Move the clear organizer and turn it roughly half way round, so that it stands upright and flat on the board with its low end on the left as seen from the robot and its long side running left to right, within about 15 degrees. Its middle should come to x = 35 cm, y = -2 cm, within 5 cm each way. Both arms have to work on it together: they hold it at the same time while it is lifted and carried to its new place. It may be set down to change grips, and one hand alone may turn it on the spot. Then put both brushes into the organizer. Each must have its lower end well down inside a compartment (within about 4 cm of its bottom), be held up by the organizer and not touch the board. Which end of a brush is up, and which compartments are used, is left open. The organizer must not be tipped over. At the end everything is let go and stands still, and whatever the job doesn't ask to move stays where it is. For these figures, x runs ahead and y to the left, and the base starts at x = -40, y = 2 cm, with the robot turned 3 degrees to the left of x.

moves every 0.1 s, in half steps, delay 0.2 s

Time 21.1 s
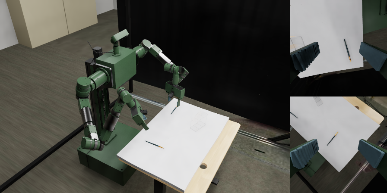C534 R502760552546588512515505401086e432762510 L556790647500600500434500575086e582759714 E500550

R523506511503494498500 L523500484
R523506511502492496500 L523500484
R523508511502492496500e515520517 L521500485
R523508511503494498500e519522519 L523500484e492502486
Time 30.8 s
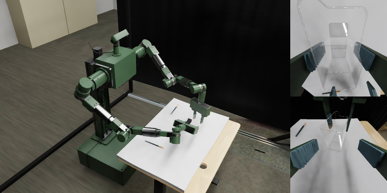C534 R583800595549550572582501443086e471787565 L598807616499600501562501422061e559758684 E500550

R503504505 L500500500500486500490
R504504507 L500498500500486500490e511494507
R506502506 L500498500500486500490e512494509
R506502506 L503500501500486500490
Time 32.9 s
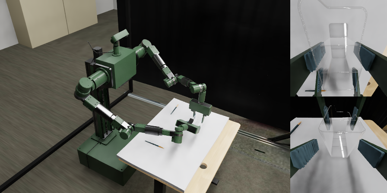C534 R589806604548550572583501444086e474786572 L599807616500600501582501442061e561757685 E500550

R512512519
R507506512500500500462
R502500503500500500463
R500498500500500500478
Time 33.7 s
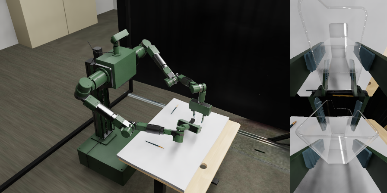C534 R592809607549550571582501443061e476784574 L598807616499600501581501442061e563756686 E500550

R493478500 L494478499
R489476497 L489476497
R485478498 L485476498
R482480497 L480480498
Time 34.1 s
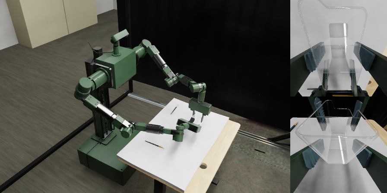C534 R590807607549551571582501443061e475785574 L597804616499600501581502442061e563756686 E500550

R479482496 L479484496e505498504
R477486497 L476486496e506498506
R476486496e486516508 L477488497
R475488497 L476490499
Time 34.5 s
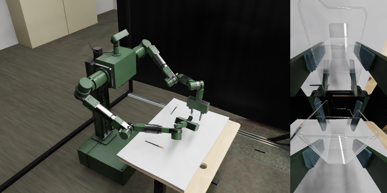C534 R586803606548551571582501443061e473788573 L593801615499600501581502442061e563756686 E500550

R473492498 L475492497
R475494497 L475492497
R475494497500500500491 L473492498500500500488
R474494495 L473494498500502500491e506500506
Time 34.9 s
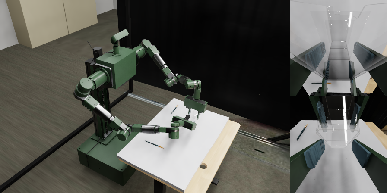C534 R581800606548550571583501444055e469791574 L588799615499600501582501443059e562757686 E500550

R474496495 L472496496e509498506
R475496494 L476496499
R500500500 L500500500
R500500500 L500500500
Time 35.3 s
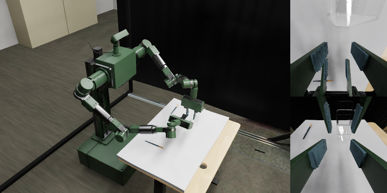C534 R575799607548550572583501444050e466795574 L583797614500600501582501443049e562757686 E500550

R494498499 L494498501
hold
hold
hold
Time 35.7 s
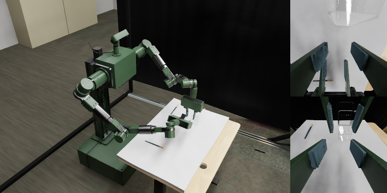C534 R574799607548550572583500444050e465795574 L583797613500600501582500443048e562757686 E500550

L501488502500500500513
L504476502500500500513
L505472504
R500498500500500500504 L510474508498500501514
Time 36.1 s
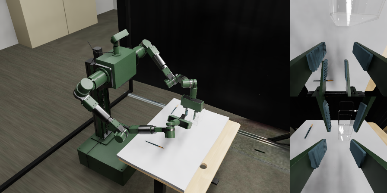C534 R574799607548550572583500444050e465795574 L583796614500600501582501443059e563757686 E500550

L513476513498500501514e525484518
L513478513498500501500e529482520
L516482514495500503510
L517484516491502508510
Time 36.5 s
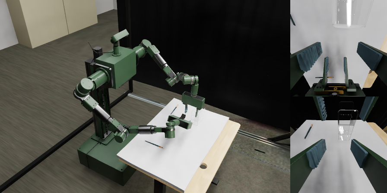C534 R574799607548550572583501444054e465795574 L584792615499600500582501443075e565754687 E500550

L518486517491502508500
R500500500500500500506 L518488517488500507500
R500500500500500500506 L516488518487500510500
L517492520489502509500
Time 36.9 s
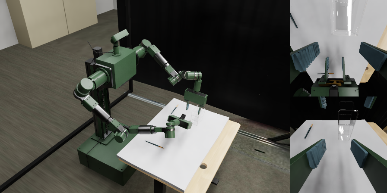C534 R574799607548550572583501444056e465795574 L588788619495600494582501443085e570754692 E500550

L519492519487502510500
L519494519486500511500
L519494519486500511500e521510539
R500500500500500500505 L517496520486502511500e521512541
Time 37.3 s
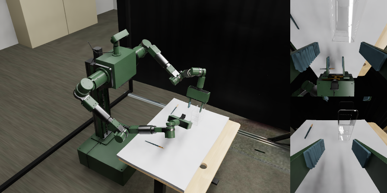C534 R574799607548550572583501444059e465795574 L591786622487598485581502442085e573758699 E500550

R500500500500500500505 L521496522486502511500
L519498519484500512500
L517500520484500512500
L518500522482502513500
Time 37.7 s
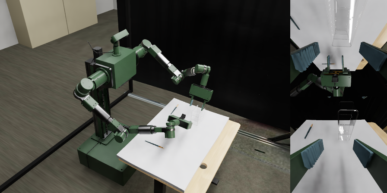C534 R574799607548550572583501444064e465795574 L595785626478594474581502441085e577761706 E500550

L519500519484502512500
R501498502500500500506 L519502519484500512500
R500498500500500500506 L517502520482500513500
L517504520482502513500
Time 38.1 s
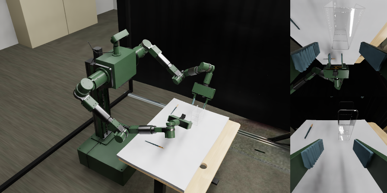C534 R574799607548550572583501444066e465795574 L599785630470588463580502440085e578765713 E500550

L517506520484502512500
L517508520484500512500
L517508520484500512500
R500500500500500500506 L516510518482500513500
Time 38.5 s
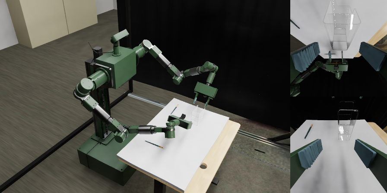C534 R574799607548550572583501444070e465795574 L602785634462579452579502439085e578769719 E500550

R500500500500500500506 L515512517484502512500
L513514518484502512500
L512514516484500512500
L512518516486500511500
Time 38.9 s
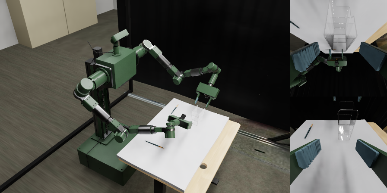C534 R574799607548550572583501444075e465795574 L605788637455570444579502438085e578772723 E500550

L511518514486500508500
R500498500500500500506 L508520509486500508500
R500498500500500500506 L506520506489500509500
L503518505491500508500
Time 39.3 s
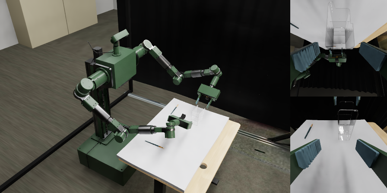C534 R574799607548550572583501444077e465795574 L608791640449558436579501438085e577776727 E500550

L503516505491500505500
L502516503493502504500
L501514502493502504500
L500512500495500503500
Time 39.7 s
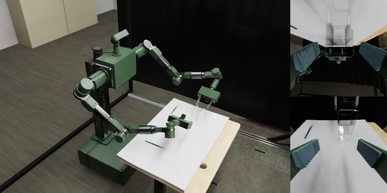C534 R574799607548550572583501444081e465795574 L608796641446551433578501438085e576778728 E500550

L500510500495500503500
L500510500
L500510500497500502500
L500506500
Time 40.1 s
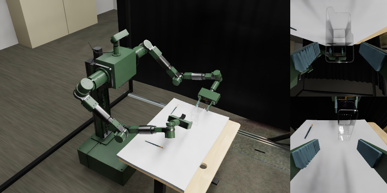C534 R574799607548550572583501444081e465795574 L609798641445547431578500438085e576778728 E500550

R500500500500500500505 L500506500
R500500500500500500505 L499506498
L497506499498500501500
L497506499
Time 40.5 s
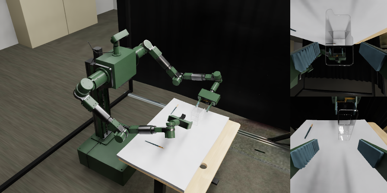C534 R574799607548550572583501444085e465795574 L609800641445546430578500438085e576779728 E500550

L499508498
L499506498
L499506498
L500508500498500501500
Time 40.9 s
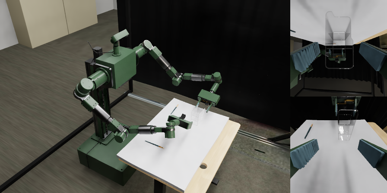C534 R574799607548550572583501444086e465795574 L609801641445545430579500438085e575779728 E500550

L498508501
L497508499
L499504498
hold
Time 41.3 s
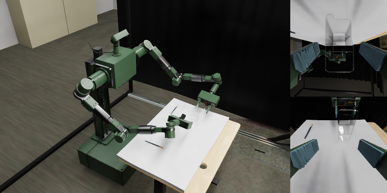C534 R574799607548550572583501444086e465795574 L608803641444544430579501438085e575780729 E500550

hold
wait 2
L494504494
L489506486
L486508485
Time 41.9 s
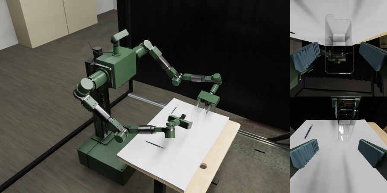C534 R574799607548550572583501444086e465795574 L608804641444544429579500438085e575780728 E500550

L486510485
L488510484
L488510484
L488510484
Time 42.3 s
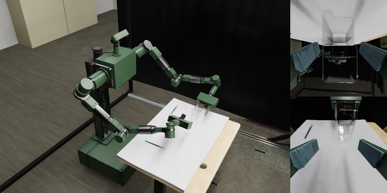C534 R574799607548550572583501444086e465795574 L605806638444543429579500438085e573782727 E500550

L486510485
L485508483
L488508484
L492506491500502500462
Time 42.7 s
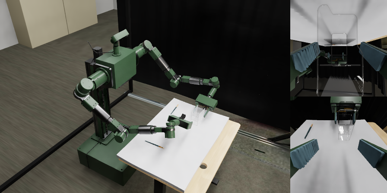C534 R574799607548550572583501444086e465795574 L603808634444543429579500438085e571783725 E500550

L496502498500502500462
L500498500500500500478
L500498500500500500487
L500500500500500500487
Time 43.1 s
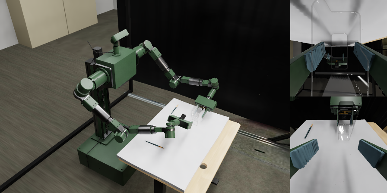C534 R574799607548550572583501444086e465795574 L601809632444543430578500438061e571783724 E500550

L500500500500500500487
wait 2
L500492500
L500486500
L501486502507500496490
L501488502513500490490
L503486501520500483490
L501484502527498479490
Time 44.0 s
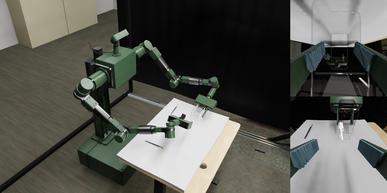C534 R574799607548550572583501444086e465795574 L602807633445547431579501438061e571783724 E500550

L501482502529498475490
L501484502529500475490
L502486499529500478490
L502486499529498478490
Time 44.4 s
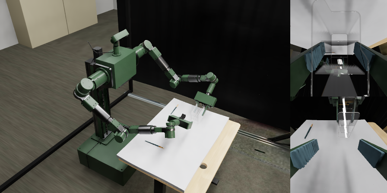C534 R574799607548550572583501444086e465795574 L602805633453565440579501439061e572781723 E500550

L500488500529498475490
L500490500529500475490
R508498502 L500492500530500477490
R515498505 L502492499529498478490
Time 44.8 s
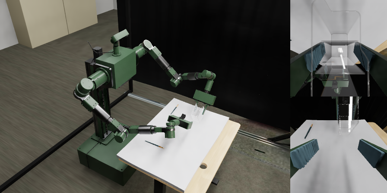C534 R574799607548550572583501444086e465795574 L602803633469586459580501440061e575775719 E500550

R518496506 L502494499529498478490
R518496506 L499496498531500478490
R518496506 L499498498531500478490
R518498506 L499500498530500477490
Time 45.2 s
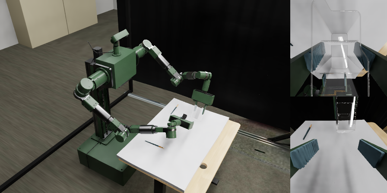C534 R577799607548550572583501444086e467794574 L602802634484597479581501441061e576769712 E500550

R516498507 L498502497530498477490
R516498507 L498504497529498478490
R516500507 L498506497530500479490
R516500507 L499508498530500479490
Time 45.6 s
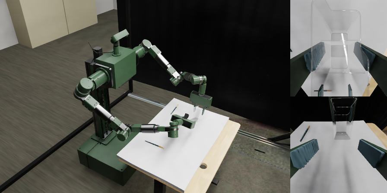C534 R580799608548550572583502444086e469792575 L602802634499600500581501442061e575763704 E500550

R510500505 L498502497518500487490
R509500506 L498504497514500489490
R509500506 L501508497519498486490
R510500505 L498506497519498486490
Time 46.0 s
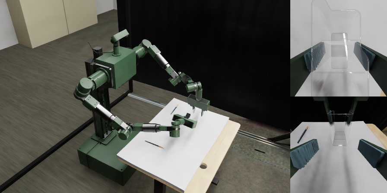C534 R583799609548550572583501444086e471790576 L602804633513597520582501442061e570757695 E500550

R510502505 L498502497514500489490
R508502505 L499502498510500494490
R506502506 L499502498509500495490
R506500506 L499502498507500496490
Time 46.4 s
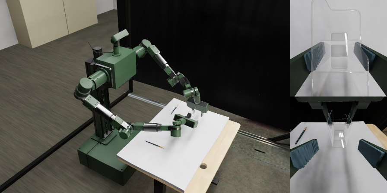C534 R585800610548550572583501444086e472789576 L602806633521593531582500443061e567755689 E500550

R505500504 L499502498
R505502504 L500502500e491510496
R506504506 L500502500e492512498
R506502506 L497504499
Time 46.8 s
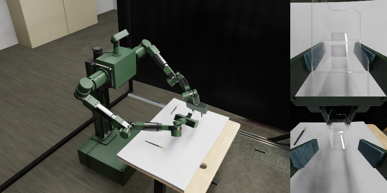C534 R586800611548550572583501444086e473788577 L601806633523591535583501444061e565753687 E500550

R505502504 L500502500
R505502504
R505502504 L500502500
R503502505
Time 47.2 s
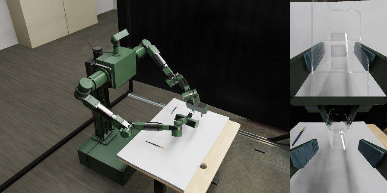C534 R587801612548550572583501444086e474788577 L602807633523591535583501444061e564754686 E500550

R503504505 L500502500
R503504505
hold
hold
